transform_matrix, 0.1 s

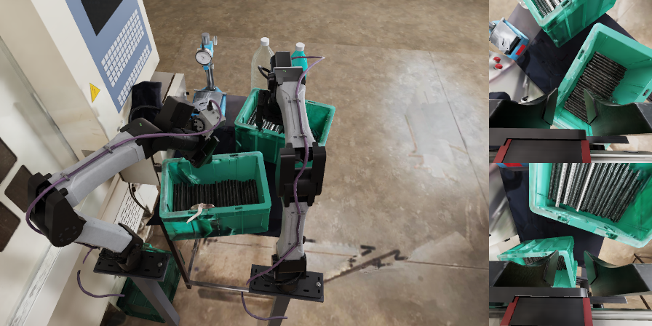R 390 -138 222, 39 16 -91, 6 -99 -15, 56. L 275 47 213, 56 -46 -69, -72 -68 -13, 56. Camera -326 -149 956, 61 8 -79, 13 -99 0
right matrix: 0.918 0.057 0.394 0.390 -0.006 -0.988 0.157 -0.138 0.398 -0.147 -0.906 0.222; gripper: 0.056
left matrix: 0.412 -0.720 0.558 0.275 -0.568 -0.682 -0.461 0.047 0.713 -0.127 -0.690 0.213; gripper: 0.056

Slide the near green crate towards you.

right matrix: 0.965 0.117 0.234 0.341 0.053 -0.964 0.261 -0.133 0.256 -0.239 -0.937 0.208; gripper: 0.064
left matrix: 0.234 -0.825 0.515 0.287 -0.611 -0.537 -0.582 0.035 0.756 -0.179 -0.629 0.213
